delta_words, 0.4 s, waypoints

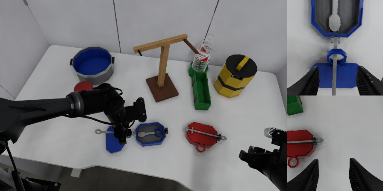R 320 511 134, 20 79 59, 95 0 -32, 36. L -66 616 244, 10 100 1, 16 0 -99, 45. Camera 716, 0 85 53, 100 0 0

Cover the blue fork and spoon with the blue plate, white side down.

R near 1 tipaway 0 open 1 L right 6 down 40 away 2 cw 1 tipright 1 open 1
